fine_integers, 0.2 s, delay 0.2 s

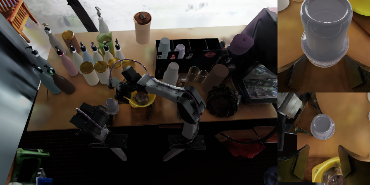R 222 172 152, -7 76 -64, 100 7 -2, 67. L 182 249 20, 86 -44 -27, -46 -89 1, 87. Camera -194 37 986, 48 2 -88, 2 -100 -2
22178,17159,15239,-16315,-17391,-7369,6683,18153,24889,2029,22278,-5353,16922,8664

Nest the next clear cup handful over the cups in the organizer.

21523,18072,15372,-15614,-17747,-7317,6742,18154,24902,2029,22285,-5350,16932,8700
